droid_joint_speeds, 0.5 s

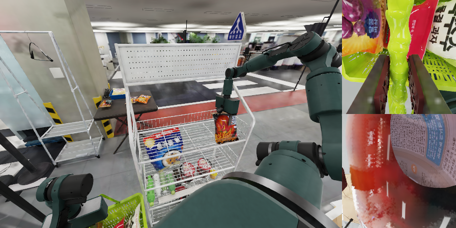R joints 54 40 79 67 -34 74 -93, 356 -664 1028, -17 8 -98, 90 -40 -19, 84. L joints -99 -133 133 -96 31 130 -15, 404 109 854, 0 0 -100, -31 -95 0, 13. Base. Head -39 32. Camera 93 -34 1437, 67 -53 -51, -63 -78 -1

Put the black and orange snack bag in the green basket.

[-0.03, 0.03, 0.01, -0.08, 0.03, 0.16, -0.04, 0.09, 0.00, 0.00, 0.00, 0.00, 0.00, 0.00, 0.00, 1.00, 0.000, 0.000, 0.000, 0.00, 0.00]
